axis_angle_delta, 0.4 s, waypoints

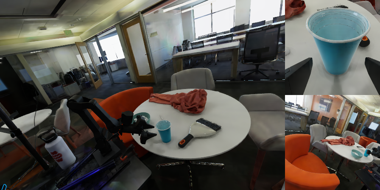R 271 -187 95, 74 -51 -44, -57 -82 0, 68. Camera -70 -669 589, 53 76 -38, 73 -63 -25

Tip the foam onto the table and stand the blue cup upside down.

position: 0.7 -0.3 -1.8; rotation: -0.59 -0.80 0.05 7.0; gripper: 8.6
